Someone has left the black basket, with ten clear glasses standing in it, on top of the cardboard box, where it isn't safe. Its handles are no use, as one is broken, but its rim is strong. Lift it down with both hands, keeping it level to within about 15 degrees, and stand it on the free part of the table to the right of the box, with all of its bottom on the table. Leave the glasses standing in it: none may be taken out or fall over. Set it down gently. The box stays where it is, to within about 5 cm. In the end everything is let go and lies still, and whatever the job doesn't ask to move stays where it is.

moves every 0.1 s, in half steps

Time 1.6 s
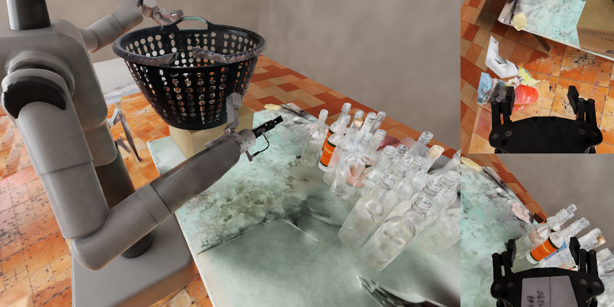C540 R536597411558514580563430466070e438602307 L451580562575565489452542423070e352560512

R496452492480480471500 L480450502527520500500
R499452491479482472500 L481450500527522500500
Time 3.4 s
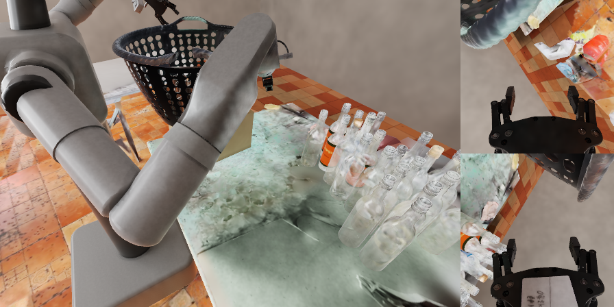C540 R527554410522543587481414548070e469569304 L434547548573569505433570525070e330542507

R479450512479484472500 L479476462529518501500
R477452514479484472500 L480478458529518501500
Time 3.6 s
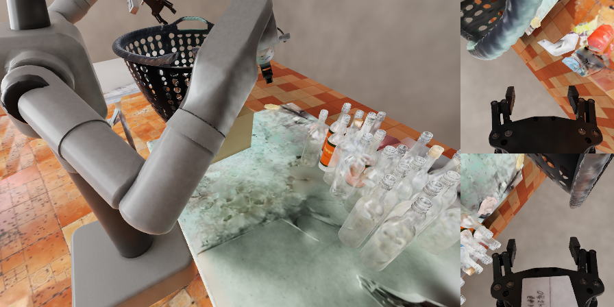C540 R525550411522548585470421553070e473566307 L432545544573568507434566536070e327542505

R472458514479484472500 L480480456532518500500
R469460517477486472500e520442509 L478484451532516500500
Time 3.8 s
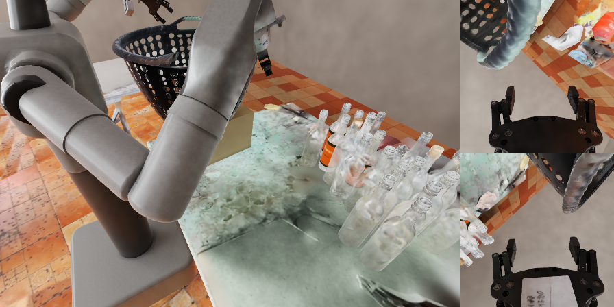C540 R523546413522553582460429557070e475562309 L430543539573567510437561548070e323541503

R464466520477486472500e518438504 L478486445531516501500
R464470516476486469500 L477488440531516501500
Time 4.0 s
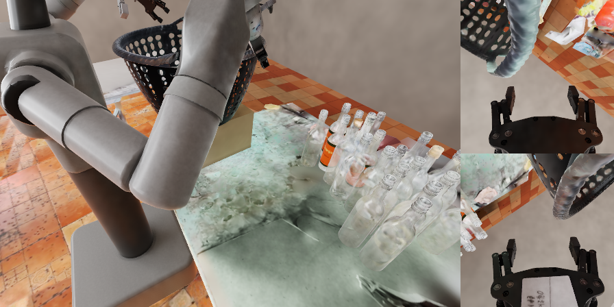C540 R520544414523557579452436560070e477557309 L428542535573567512439557556070e319541501

R461482517479488472500 L480492439527514500500
R462486521486490479500 L482496446523510501500
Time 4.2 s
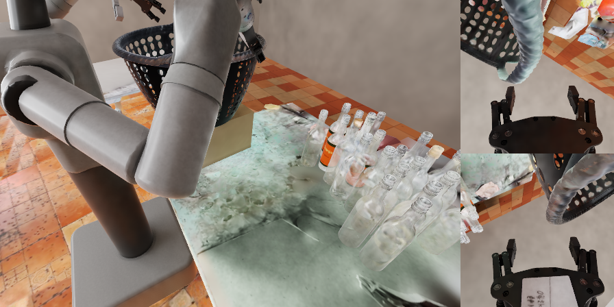C540 R515542416527561575442448563070e478553311 L426541527574565516443549566070e314541497

R470492516486494483500e503460497 L485500455518508502500
R480494510491496489500e498456487 L491500470512506502500
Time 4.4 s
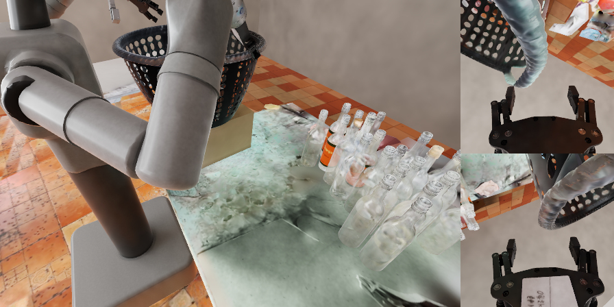C540 R512542418528562573439453563070e479550311 L425541523574565517444545570070e312541494

R489496503493498489500 L493500477508504501500
R488500505494498492500 L495500477508504501500
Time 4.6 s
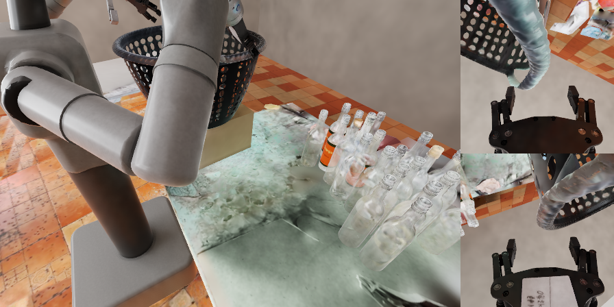C540 R511541418529563572437457564070e479548310 L424541521574564518445543572070e311541493

R487500506494498492500 L494500479508504501500
R489500507495498494500e494470487 L495500484506502500500
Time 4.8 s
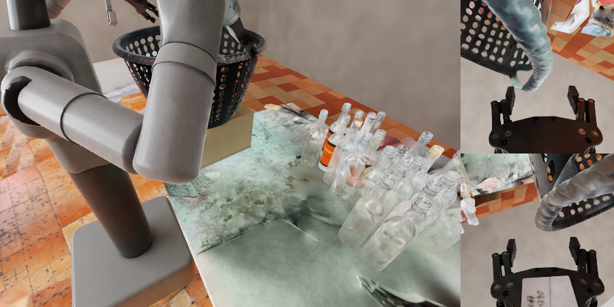C540 R510542419530564571435459564070e479546310 L424541519575564519446541574070e310541492

R490500505497498495500e491464482 L494500486506502500500
R497498497496500492500 L496500486
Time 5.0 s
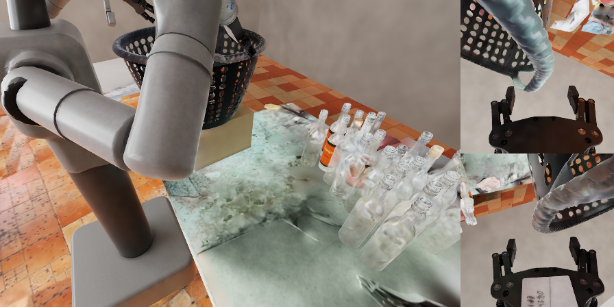C540 R509542419531564570434461564070e478543309 L423541517575564520447540575070e309541491

R493498502495500494500 L496500486504502499500
R492500504495500494500 L496500486504502499500
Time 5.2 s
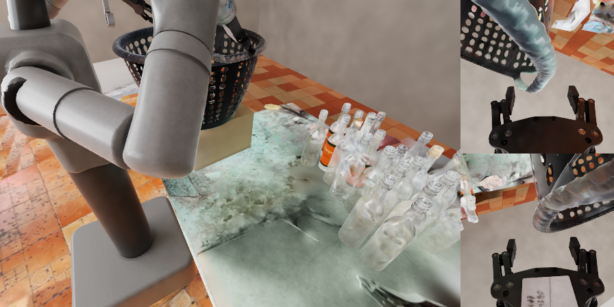C540 R509542419532565569434463565070e478542309 L423541516575563520447539576070e308541491

R492500506e496482492 L498500493
R495500503e495482490
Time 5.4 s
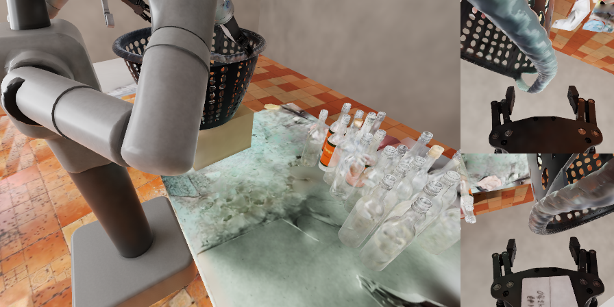C540 R508542420532565569433464565070e478541309 L423542515575563520448538576070e308541490

R501498496
hold
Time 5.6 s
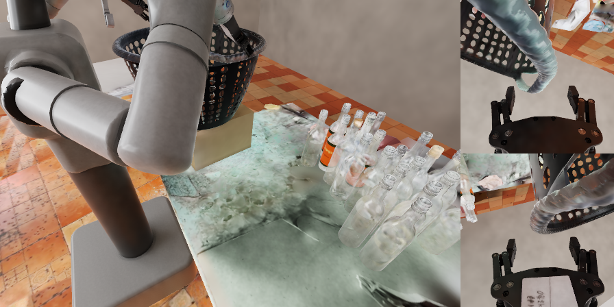C540 R508542419533565569433464565070e477540308 L423542515575563520448538576070e308541490

hold
hold
R501516511500498500500 L503518499
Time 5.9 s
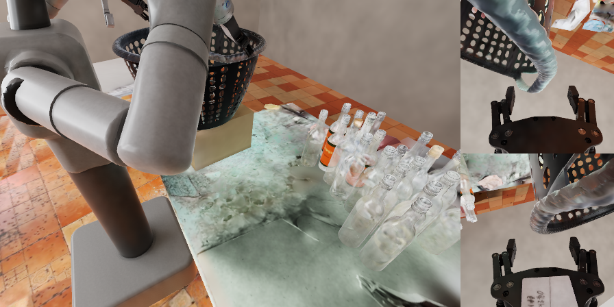C540 R508542420533564569433465565070e477540308 L423542515575563520448538576070e307542490

R500532521 L506538500500498500500
R491548520499498502482 L508548494499498502482
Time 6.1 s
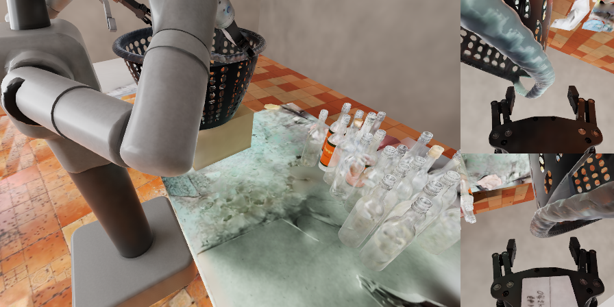C540 R508545422533564569432465565067e478542309 L424546515575563521447538576067e306542489

R486550517499498502482 L511546487499500502482
R488542511499498502464e494502492 L508538488500500500464
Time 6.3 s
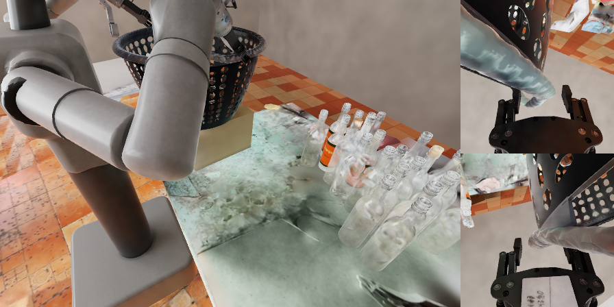C540 R507550424532564570432464564049e478543308 L425550514575563521447538576049e306542488

R491532508499500502473e494498492 L505530491500500500473
R497514501498500499460 L502516494499500502460
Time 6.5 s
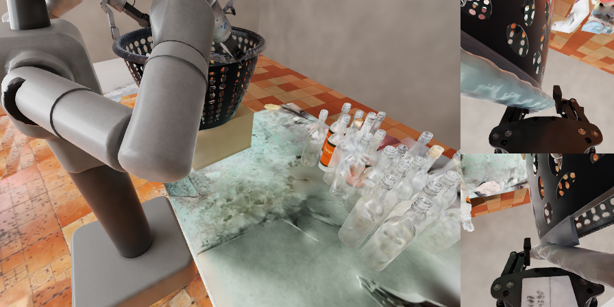C540 R506552424532564570432464564025e477543308 L426553513575563521447538576025e305543487

R497506501500500500468 L499504497497500501469
R503502499500500500482 L497502503500498500482
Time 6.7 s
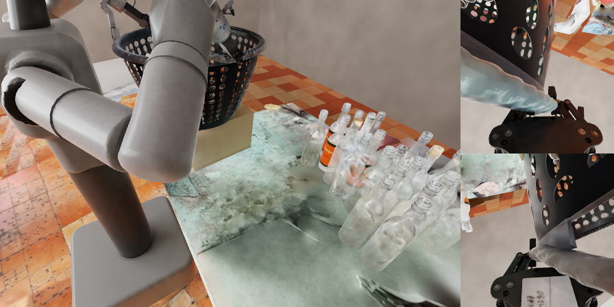C540 R506552425531564570432464564017e477543308 L426553513575563521447538576018e305543487

R503502497498500499483 L497502503500498500483
R503502497497500501483 L497502503500500500483
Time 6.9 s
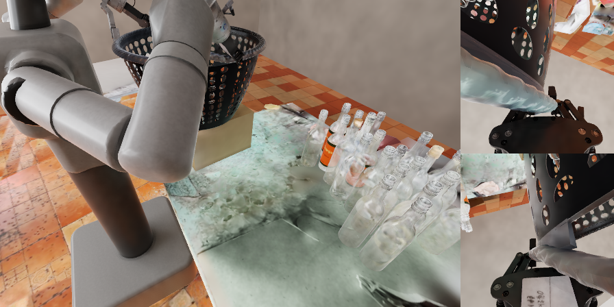C540 R506552425531564570432464564017e477543308 L426553513575563521447538576018e305543487

R503502497497502501483 L497502503
R503498497 L497496503
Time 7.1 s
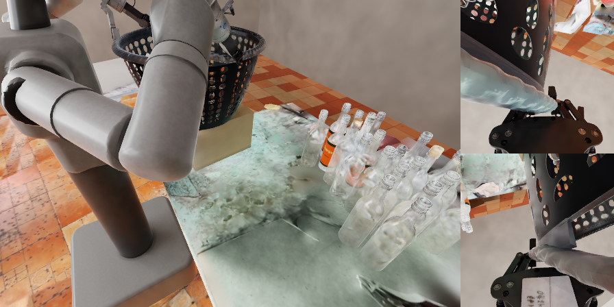C540 R506552424531565570432464564017e477543308 L426553513575562521448538576018e305543487

R505492497 L497492503
R504476499 L499476504e514508517
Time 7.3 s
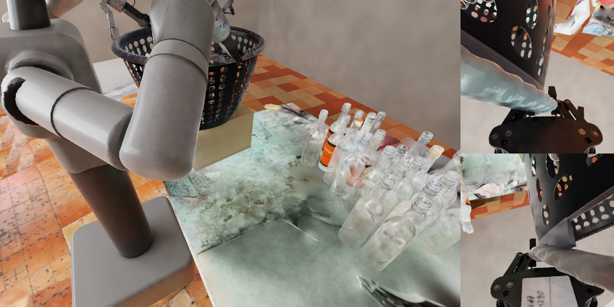C540 R505552424531566569432464564017e478542308 L425553512574564520447537576018e305543488

R504462499 L500460506e520506523
R506448500 L504448508
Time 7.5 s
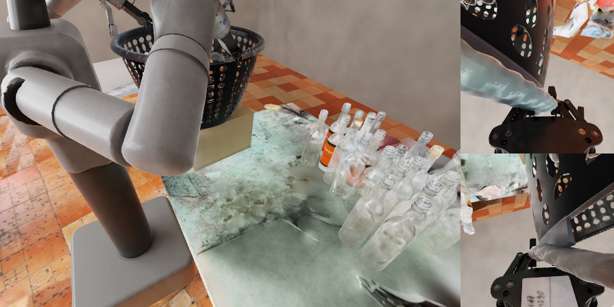C540 R505550424530567568433464565017e478541309 L425550512573565520447537576018e307543490

R508442501506500495490 L504444508502498494490
R508456502506500495490e496478499 L502462507
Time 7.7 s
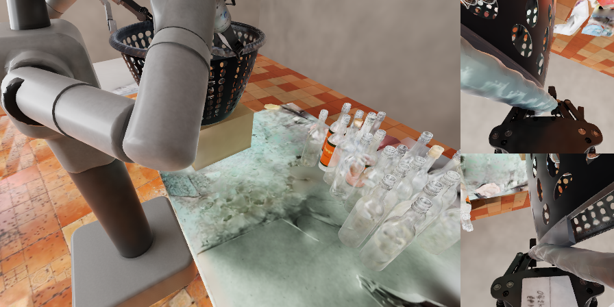C540 R506547424530566568432465564017e478539310 L425547512574565520447537576018e309543492

R506470502505502497490e497482497 L501478509
R504480499 L500486506
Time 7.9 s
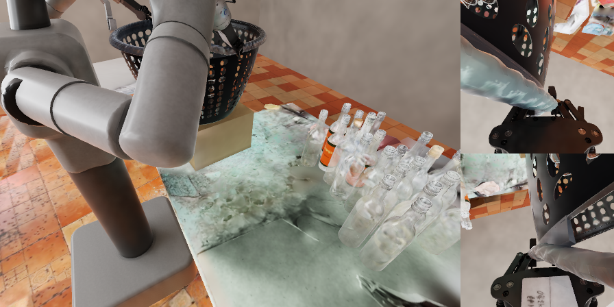C540 R506546424530566568432465564017e478538310 L425546512574564520447537576018e309543492

R504480499 L500486506
R504480499 L500486506
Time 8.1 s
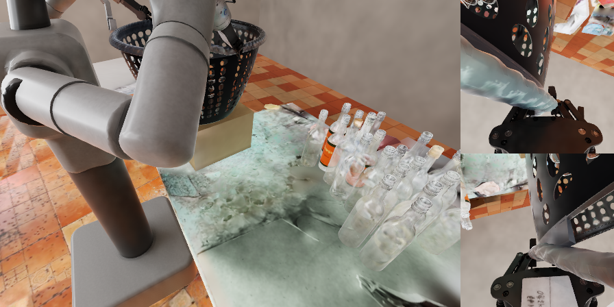C540 R506546424530566569432465564017e478538310 L425546512574564520447537576018e309543492

R504480499 L500486506
R504484499 L501490504
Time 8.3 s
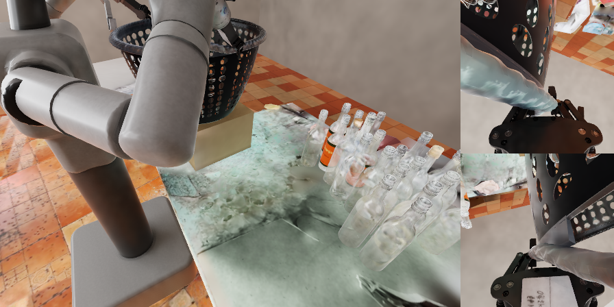C540 R506545424531566569432464564017e478538310 L425545512574564520447538576018e309543492

R504488499 L501492504
R503492499 L499494504
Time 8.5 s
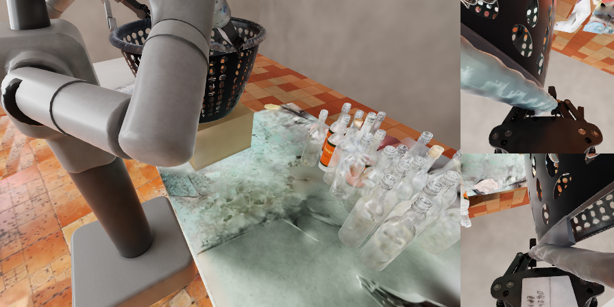C540 R506545424531565569432464564017e478538310 L426545512575564520447538576018e309543492

R503496499 L499498504
R503496499 L499498504
R503498499 L499498504
R503498499 L499498504
R503498499 L499498504
R503498499 L499498504
R503498499 L499498504
R503498499 L499498504
R503498499 L499498504
R503498499 L499498504
R505498485501504498490 L509498499
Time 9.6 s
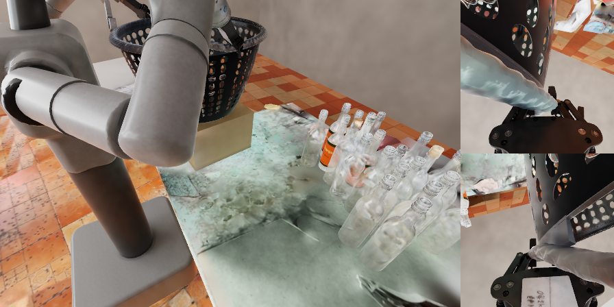C540 R506544424531565569432464564017e478538310 L426545513575563520447538576018e309543492

R507498473501506498490 L521498494500504500490
R511498451500510500490 L537502482500510500490
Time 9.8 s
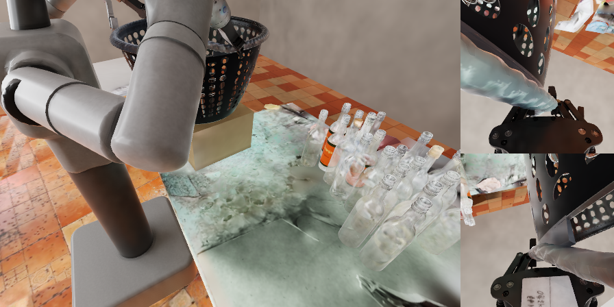C540 R506544421533565569434464566017e476538306 L429544511575563518449538577018e312543494

R514498437500514500490 L552502477500512500490
R516498430501516498490 L560502471500514500490
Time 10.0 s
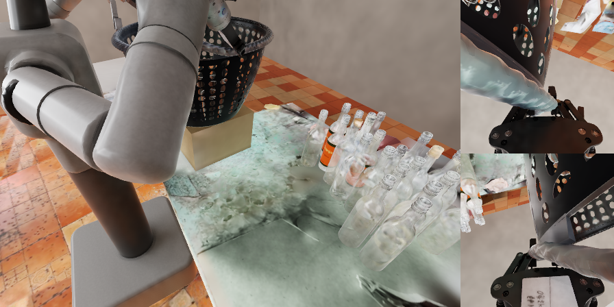C540 R508544414536565567437463569016e473539302 L434544508576563515453538580018e316542498

R517498428499516497490 L563502468500514500490
R516498438499514497490 L551502472500510500490
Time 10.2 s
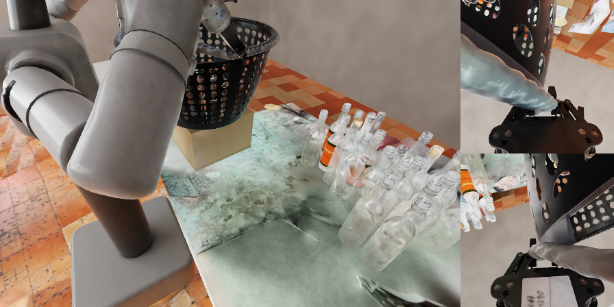C540 R509544407539565565441464572016e469539297 L440544505577563511457538582018e322542502

R517498440501512498490e461498458 L551502470499510502490
R517500434500512500490e457500457 L557502466499512502490
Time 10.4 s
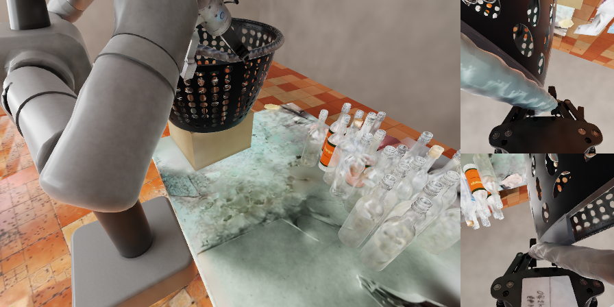C540 R511544401542565564444463574016e465539293 L446544502577563508460538583018e327542506

R519498428498514499490 L562502463500512500490
R513500452498510499490 L541502475500508500490
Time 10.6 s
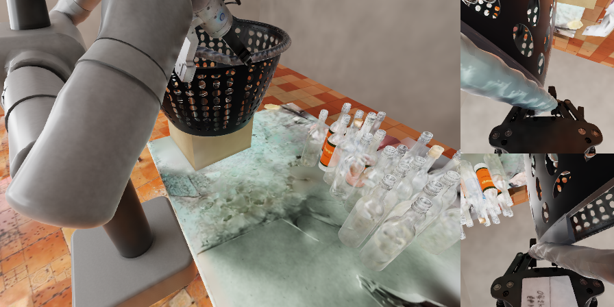C540 R512544395544565562447464576016e462540289 L452544498577563504464538585018e334542509

R515502454500510500490 L540502473502508501490
R516502442500510500490 L552500468502508501490
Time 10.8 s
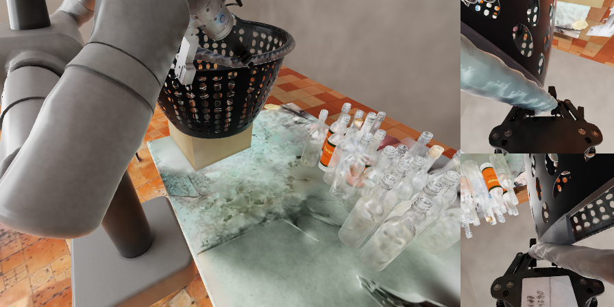C540 R513544390546565560449464578016e459540287 L456544495578563503466538586018e339542511

R522500431499512497490 L560502458500510500490
R515498454501508498490 L540500473500508500490
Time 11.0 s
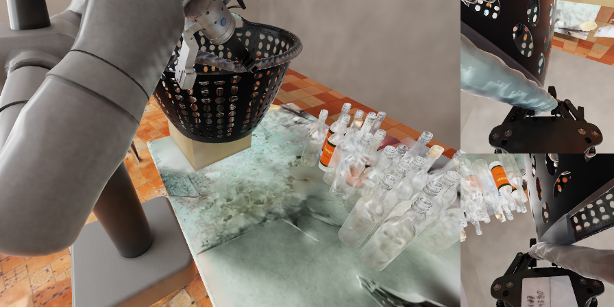C540 R515544384548565559452464580016e455541284 L462545491578563500469538587018e345542512

R516498455500508500490 L540498473500506500490
R520500445500510500490 L549498465502508501490
